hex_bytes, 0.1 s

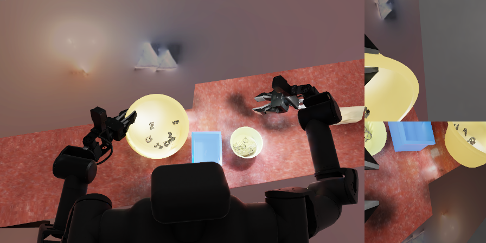R 295 1126 456, -71 69 11, 23 8 97, 44. L -202 1090 405, 54 39 74, 84 -26 -48, 18. Camera 1280, 0 95 32, 100 1 0

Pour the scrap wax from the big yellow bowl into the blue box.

7FF7F68148078028079388C88E28AC7FF84F897FFF
